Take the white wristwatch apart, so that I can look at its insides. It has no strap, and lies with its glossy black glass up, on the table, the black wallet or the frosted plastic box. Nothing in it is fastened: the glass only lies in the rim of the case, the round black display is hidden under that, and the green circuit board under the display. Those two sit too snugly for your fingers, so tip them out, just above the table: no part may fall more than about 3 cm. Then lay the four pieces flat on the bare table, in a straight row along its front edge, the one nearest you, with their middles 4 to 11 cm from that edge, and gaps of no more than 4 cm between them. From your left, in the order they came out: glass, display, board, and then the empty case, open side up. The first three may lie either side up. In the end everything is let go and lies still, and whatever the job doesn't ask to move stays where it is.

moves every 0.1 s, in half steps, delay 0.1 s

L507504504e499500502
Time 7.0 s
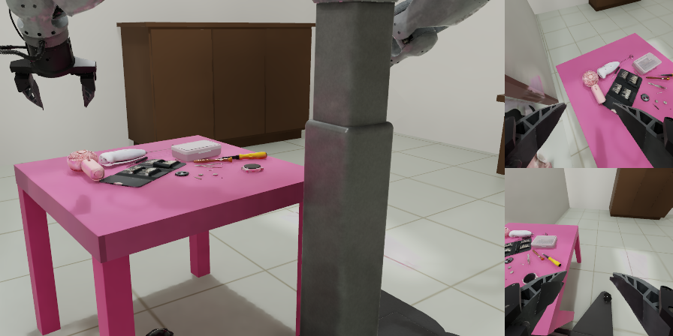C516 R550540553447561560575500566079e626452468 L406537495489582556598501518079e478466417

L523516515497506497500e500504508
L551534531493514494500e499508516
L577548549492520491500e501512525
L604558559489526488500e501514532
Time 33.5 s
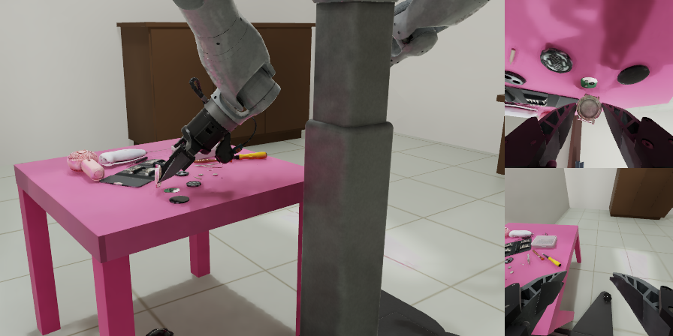C516 R550540553447561560575500566079e626452468 L453572488429570496507501400041e479472438

L498504491497500512500
L499502496498500514500e539510509
L501502498499500516500e551512513
L507508490498496508500
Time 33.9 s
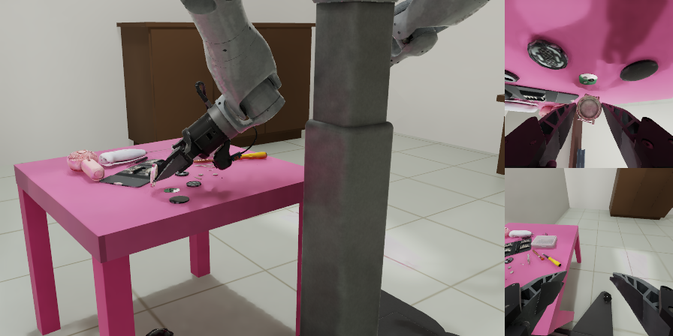C516 R550540553447561560575500566079e626452468 L451572488421562496506501400041e484473440

L503506490
hold
L504502499
L504502499
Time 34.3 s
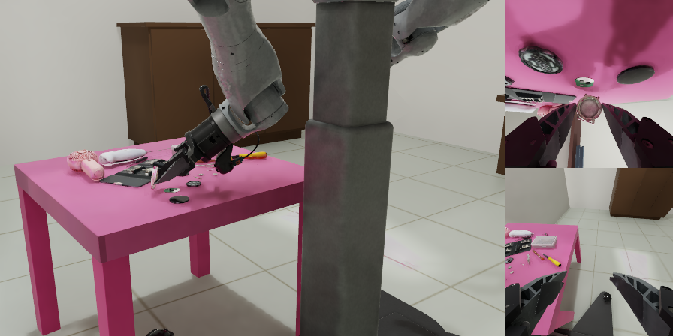C516 R550540553447561560575500566079e626452468 L452572487420560494507500400041e487474440

hold
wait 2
L504498501504498485500
L508494502507496469500
L511488505511496463500
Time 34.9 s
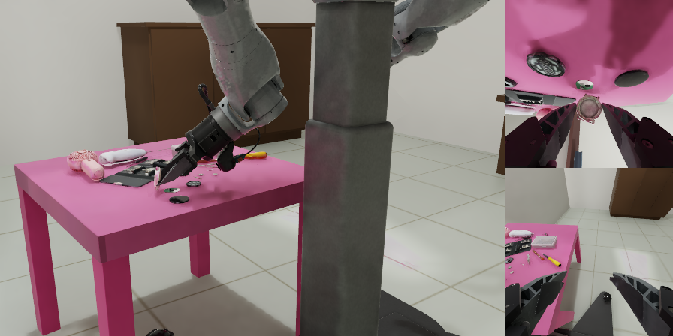C516 R550540553447561560575500566079e626452468 L453573486428569493510501400041e484473437

L520488510511496462500
L530490513511496462500
L531490515511496463500e488486461
L537494515511494463500e495488467
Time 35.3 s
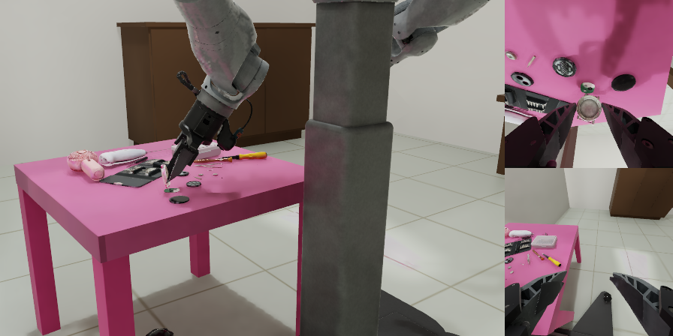C516 R550540553447561560575500566079e626452468 L459571489450587497513504401041e478470428

L540496514511494463500
L541496516511496463500
L546498515511494463500
L547500516510494465500
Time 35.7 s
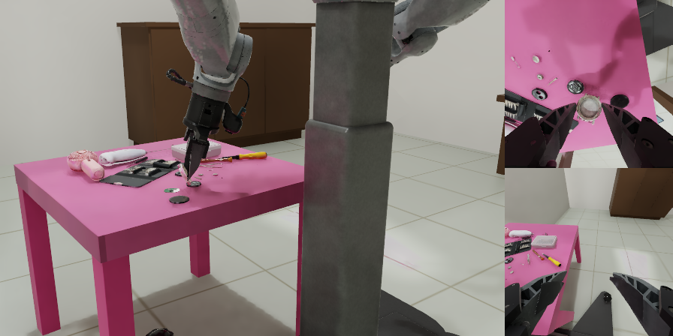C516 R550540553447561560575500566079e626452468 L469572492476597502520507402041e477468423

L549500516510496465500
L549502516509496463500
L547504516509494463500
L546506515510494465500
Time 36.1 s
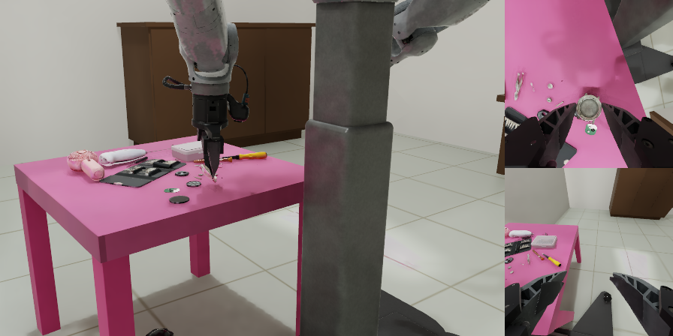C516 R550540553447561560575500566079e626452468 L481572495503600508525507403041e478467421

L548508514508494465500
L547508511509494463500
L540510514509494463500
L519506507506496481500
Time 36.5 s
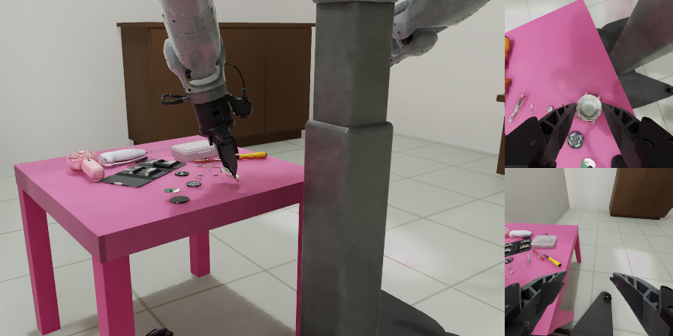C516 R550540553447561560575500566079e626452468 L492574498530594515531505405041e479468422

L514506508506496481500
L526506510508496473500
L515508506504496480500
L511508505504496480500
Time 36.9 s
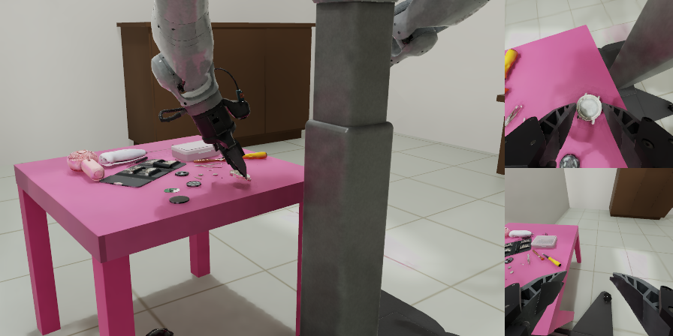C516 R550540553447561560575500566079e626452468 L496575499543588519534504406041e479469425

L514506508507496475500
L507510504504496478500
L503506505503498488500
L503506505504498485500
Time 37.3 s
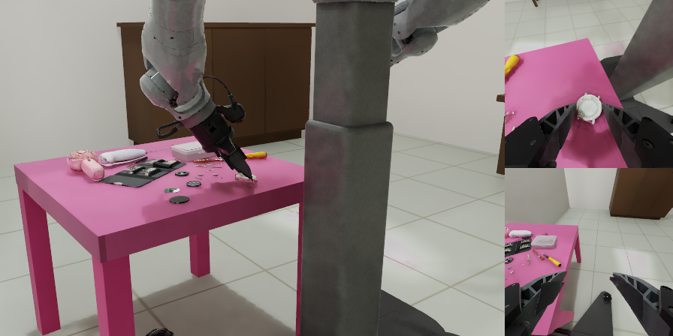C516 R550540553447561560575500566079e626452468 L498576500555580523536502407041e479470429

L505506504507496477500
L498510501505496476500
L496510501501498488500
L495512503
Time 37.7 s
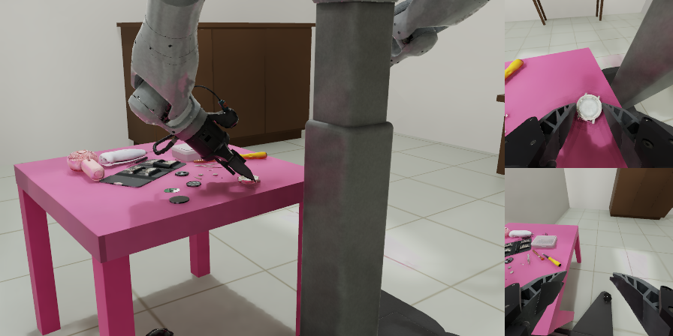C516 R550540553447561560575500566079e626452468 L499577500565571527538500407041e479471434

L499506502
hold
hold
hold
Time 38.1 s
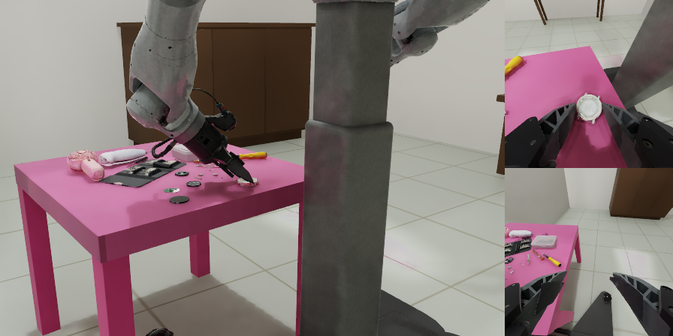C516 R550540553447561560575500566079e626452468 L499578500565571527538500408041e478471436

L500500500500500500514
L500498500500500500512
L500498500500500500508
hold
